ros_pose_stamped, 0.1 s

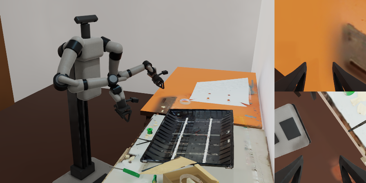R 416 -83 109, 9 22 -97, 93 -37 1, 56. L 249 620 82, 34 47 -82, 81 -59 0, 39. Base. Camera 1373 -1265 839, -56 76 -34, 81 59 0
right_pose: {position: {x: 0.4159, y: -0.0828, z: 0.1089}, orientation: {x: -0.822, y: -0.557, z: -0.099, w: 0.064}}
right_gripper: {position: 0.0559}
left_pose: {position: {x: 0.2494, y: 0.6205, z: 0.0816}, orientation: {x: -0.850, y: -0.431, z: -0.269, w: 0.139}}
left_gripper: {position: 0.0394}
base: {forward: 0.0000, left: 0.0000, turn_left: 0.000}

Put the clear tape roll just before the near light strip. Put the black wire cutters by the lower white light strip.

right_pose: {position: {x: 0.4158, y: -0.0827, z: 0.1089}, orientation: {x: -0.823, y: -0.556, z: -0.100, w: 0.064}}
left_pose: {position: {x: 0.2492, y: 0.6206, z: 0.0817}, orientation: {x: -0.850, y: -0.431, z: -0.269, w: 0.140}}
left_gripper: {position: 0.0392}
base: {forward: 0.0102, left: -0.0003, turn_left: -0.007}
